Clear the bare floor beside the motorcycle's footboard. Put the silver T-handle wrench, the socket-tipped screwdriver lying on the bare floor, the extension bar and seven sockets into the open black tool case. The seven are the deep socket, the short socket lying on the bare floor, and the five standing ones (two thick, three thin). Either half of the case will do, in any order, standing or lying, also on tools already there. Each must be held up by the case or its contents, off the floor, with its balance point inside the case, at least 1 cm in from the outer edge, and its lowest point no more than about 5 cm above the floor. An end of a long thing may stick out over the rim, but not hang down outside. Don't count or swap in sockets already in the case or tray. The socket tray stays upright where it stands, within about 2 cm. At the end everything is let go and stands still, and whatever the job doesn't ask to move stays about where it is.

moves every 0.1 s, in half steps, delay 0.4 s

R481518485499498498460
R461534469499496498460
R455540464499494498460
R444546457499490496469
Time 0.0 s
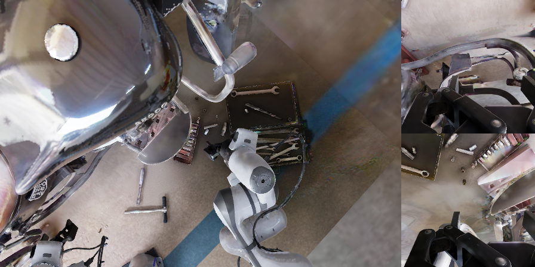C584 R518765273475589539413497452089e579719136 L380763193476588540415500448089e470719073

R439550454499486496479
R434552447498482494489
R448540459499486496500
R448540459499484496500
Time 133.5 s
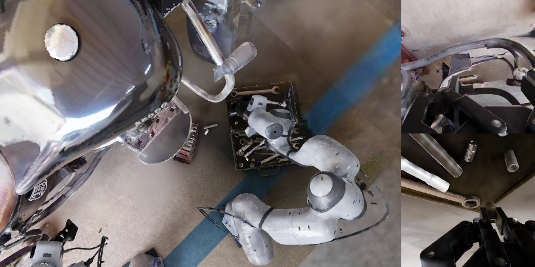C584 R542843324467579551417501445017e606724224 L380763193476588540415500448089e470719073

R502498529508504507490
R500498530508504507490
R502496532508504507490
R504496535508504507490
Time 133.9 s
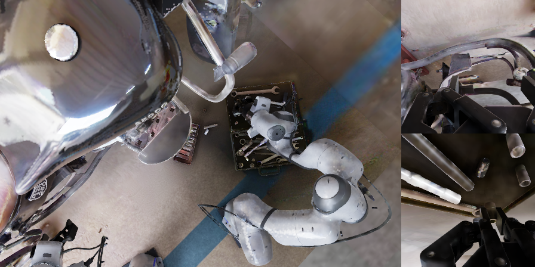C584 R547845323469579552414501448017e609728222 L380763193476588540415500448089e470719073

R505492536508504507490
R505488536508504507490
R505488536508504507490
R505488536508504507490
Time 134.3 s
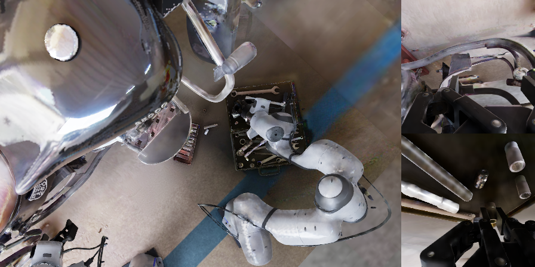C584 R547849322469580552414501448017e612731222 L380763193476588540415500448089e470719073

R505488536508504507490
R505488536506504505490
R505488536506504505490
R505488536506504505519
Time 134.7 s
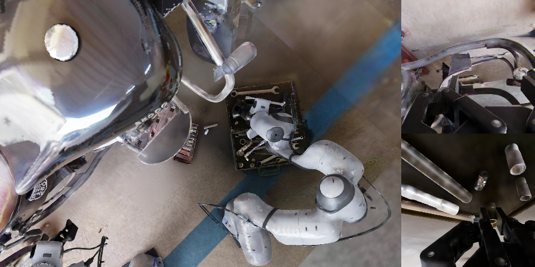C584 R547849322469579552414501448017e613732221 L380763193476588540415500448089e470719073

R505488536506504505519
R505488536506504505519
R504486535506504505511
R505484536506504505500
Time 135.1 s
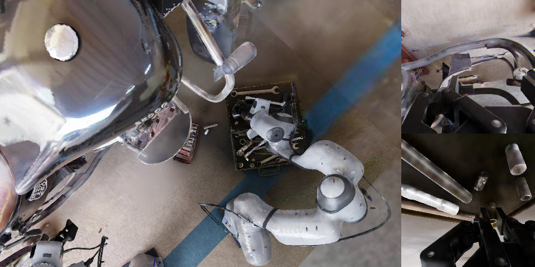C584 R547849322468579553414500448017e613733221 L380763193476588540415500448089e470719073

R504484532506502505500
R501484527505502506500
R498486524504502505500
R497486522504502505500
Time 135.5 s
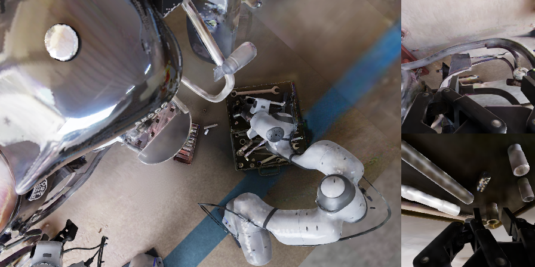C584 R547849323469579553414500449037e614733221 L380763193476588540415500448089e470719073

R497486522504502505500
R497486522504502505500
R497486522504502505500
R497486522504502505500
R496486521
R494488515
R495492506
